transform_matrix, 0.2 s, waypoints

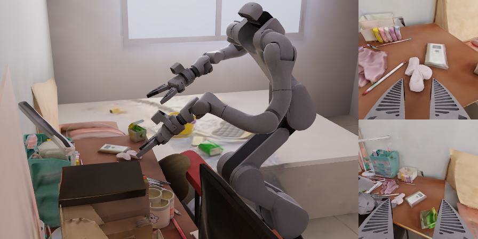R 411 -223 220, 89 22 -40, 24 -97 0, 119. L 544 -28 38, 68 -32 -66, -43 -90 -1, 66. Camera 988 1681 835, -33 -88 -34, -94 35 0
right matrix: 0.392 0.240 0.888 0.411 0.093 -0.971 0.221 -0.223 0.915 -0.004 -0.403 0.220; gripper: 0.119
left matrix: 0.590 -0.428 0.684 0.544 -0.285 -0.904 -0.319 -0.028 0.755 -0.006 -0.656 0.038; gripper: 0.066

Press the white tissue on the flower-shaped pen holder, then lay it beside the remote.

right matrix: 0.391 0.239 0.889 0.411 0.094 -0.971 0.220 -0.223 0.916 -0.003 -0.402 0.220; gripper: 0.120
left matrix: 0.598 -0.429 0.678 0.522 -0.287 -0.903 -0.319 -0.021 0.749 -0.004 -0.663 0.069; gripper: 0.090
